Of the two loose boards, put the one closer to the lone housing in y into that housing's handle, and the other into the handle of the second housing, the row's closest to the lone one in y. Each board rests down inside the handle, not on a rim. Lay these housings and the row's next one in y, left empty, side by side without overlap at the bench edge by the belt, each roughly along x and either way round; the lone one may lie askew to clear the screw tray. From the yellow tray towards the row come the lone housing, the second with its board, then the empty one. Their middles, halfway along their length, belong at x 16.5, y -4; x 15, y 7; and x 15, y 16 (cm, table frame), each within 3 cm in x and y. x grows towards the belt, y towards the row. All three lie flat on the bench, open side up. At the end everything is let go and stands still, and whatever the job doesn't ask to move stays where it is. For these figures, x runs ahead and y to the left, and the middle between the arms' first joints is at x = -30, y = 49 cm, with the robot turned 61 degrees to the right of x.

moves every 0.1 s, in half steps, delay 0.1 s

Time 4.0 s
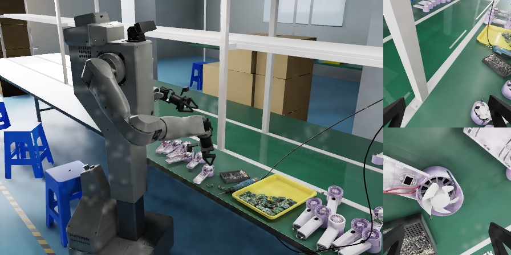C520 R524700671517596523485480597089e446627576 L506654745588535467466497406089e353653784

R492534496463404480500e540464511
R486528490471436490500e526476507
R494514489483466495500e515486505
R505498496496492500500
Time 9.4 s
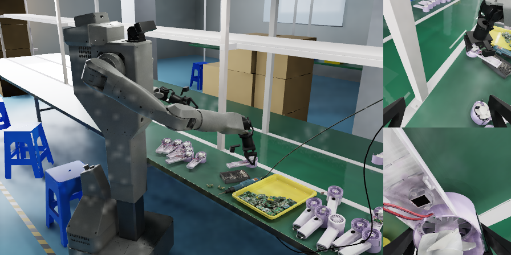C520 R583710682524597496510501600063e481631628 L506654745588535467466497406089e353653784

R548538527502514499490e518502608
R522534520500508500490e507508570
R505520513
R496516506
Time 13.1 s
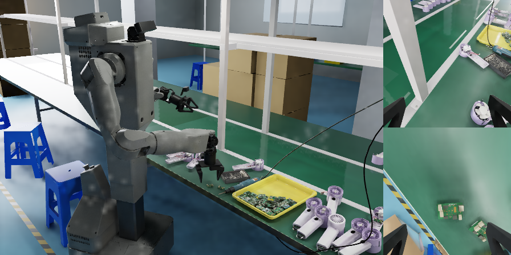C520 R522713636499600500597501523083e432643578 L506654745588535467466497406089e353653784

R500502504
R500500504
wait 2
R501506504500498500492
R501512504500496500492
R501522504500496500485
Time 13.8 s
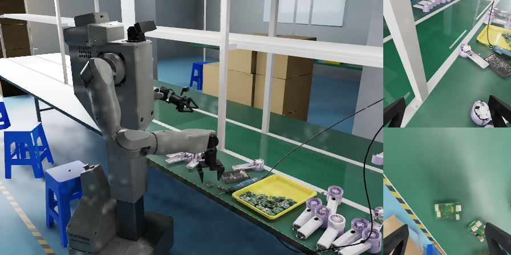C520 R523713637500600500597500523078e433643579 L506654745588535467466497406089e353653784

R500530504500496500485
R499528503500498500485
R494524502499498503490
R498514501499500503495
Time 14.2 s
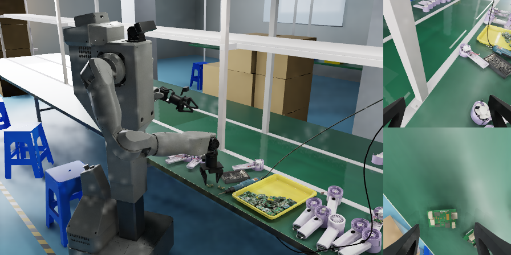C520 R523717637500600500597500525055e433644580 L506654745588535467466497406089e353653784

R500508500
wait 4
R498504501
R498506501
R498506501
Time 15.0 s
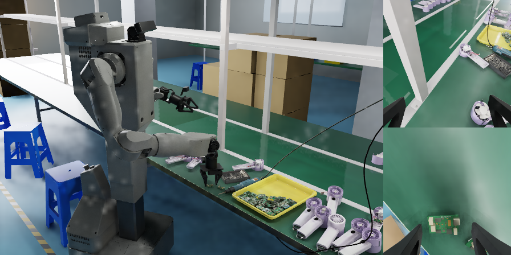C520 R523719637499600500597501525052e433645580 L506654745588535467466497406089e353653784

R501504502
hold
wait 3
R500500500499498498495
R500500500499500498495
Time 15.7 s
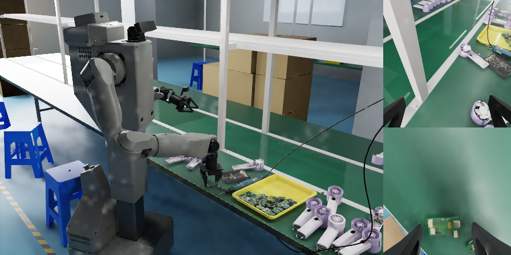C520 R523720637500600500597500525051e433645581 L506654745588535467466497406089e353653784

R498500501500500500491
R498500501502500499491
R500500500502500499491
R499500498500500500491
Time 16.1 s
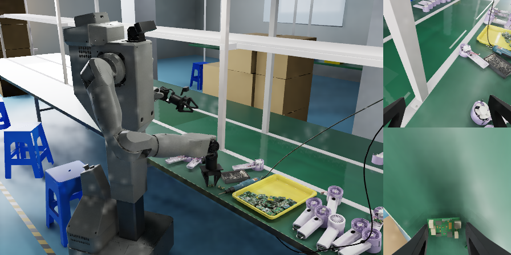C520 R523720637500600500597500525038e433645581 L506654745588535467466497406089e353653784

R500500500500500500491
R502498499500500500491
R500498500500500500491
R500500500500500500495
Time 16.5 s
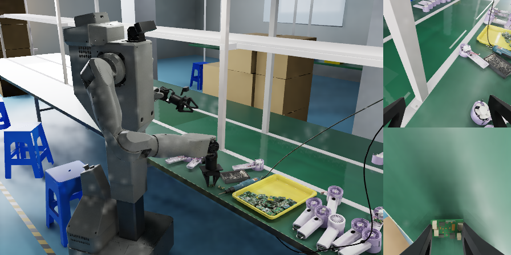C520 R523720637500600500597500525031e433645581 L506654745588535467466497406089e353653784

R500500500500500500495
R500492500500500500495
R500486500500500500505
R500470500
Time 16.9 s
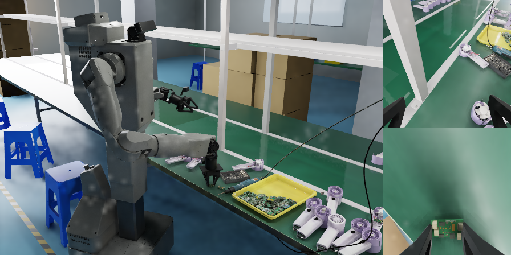C520 R523720638500600500597500525031e433645581 L506654745588535467466497406089e353653784

R502456499
R525448516
R548448533
R573464560
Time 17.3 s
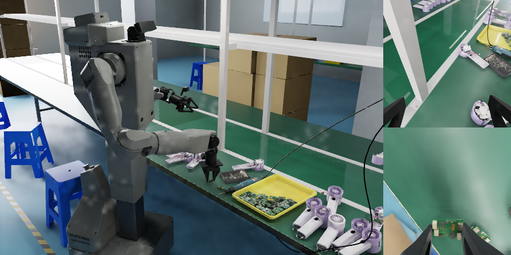C520 R524713639499600499597501526031e436643581 L506654745588535467466497406089e353653784

R585478580
R591486584
R589486585
R590486582e589486580
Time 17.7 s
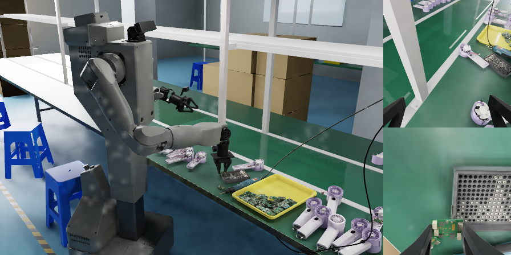C520 R540709652500600500597500525031e450643592 L506654745588535467466497406089e353653784

R587486581e586480583
R589482580
R590484582
R574492575
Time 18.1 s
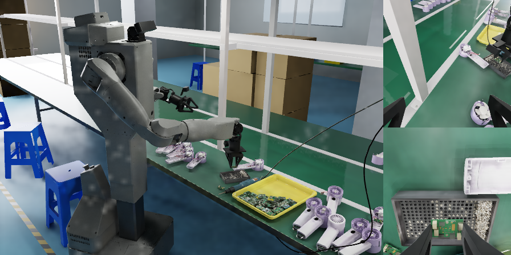C520 R556707665499600499597501525031e465641608 L506654745588535467466497406089e353653784

R557500568
R532508552
R516516539
R506516521
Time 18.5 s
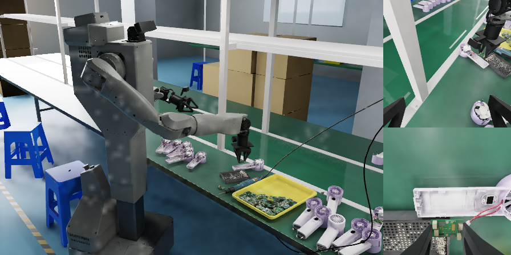C520 R567707677500600499597500525031e474639622 L506654745588535467466497406089e353653784

R502514512
R500510511e506494504
R500510506e505492502
R500504504
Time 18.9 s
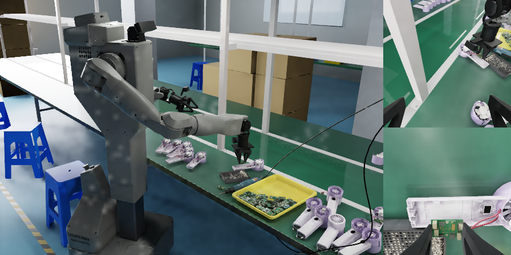C520 R566710679500600500597500525031e475639624 L506654745588535467466497406089e353653784

R503498503
R505496502
R503498501
R503498501
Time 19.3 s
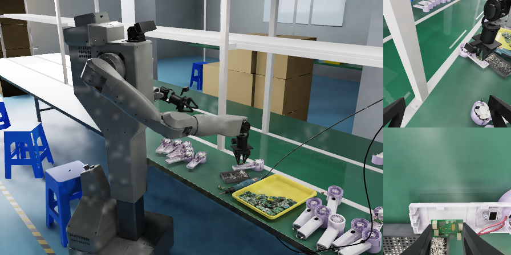C520 R566711680499600499597501526031e475639624 L506654745588535467466497406089e353653784

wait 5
R502504499500496500500
R506508498500492500500
R506514498500492500500
R504516499
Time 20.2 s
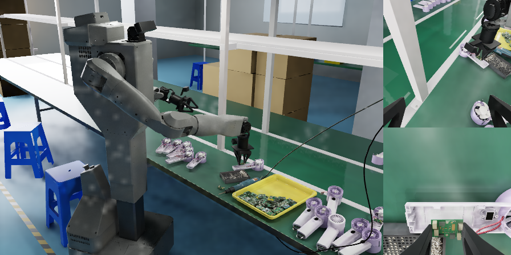C520 R567711679500600500596500528031e475639625 L506654745588535467466497406089e353653784

R502518499
R498522501
R496518501
R496514501
